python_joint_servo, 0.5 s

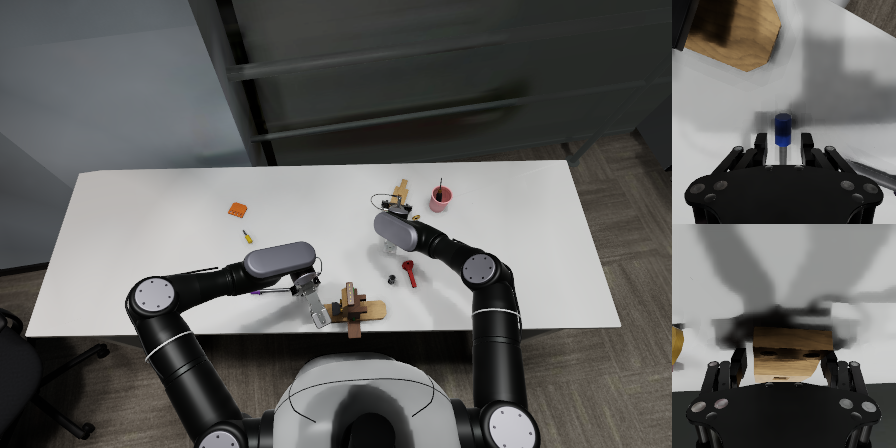R joints 84 12 -127 -51 -33 -2 40, 665 -183 14, 62 -18 -76, 27 96 0, 62. L joints -100 33 124 -103 0 2 -63, 369 129 50, 2 1 -100, -40 92 0, 27. Camera 59 29 1159, 43 0 -90, -5 -100 -2
right.servo_j([1.462, 0.209, -2.212, -0.888, -0.582, -0.034, 0.689])
right.gripper.move(0.062)
left.servo_j([-1.737, 0.572, 2.156, -1.806, 0.001, 0.035, -1.091])
left.gripper.move(0.027)

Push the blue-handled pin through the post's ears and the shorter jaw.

right.servo_j([1.418, 0.124, -2.165, -0.768, -0.504, 0.011, 0.821])
right.gripper.move(0.021)
left.gripper.move(0.028)
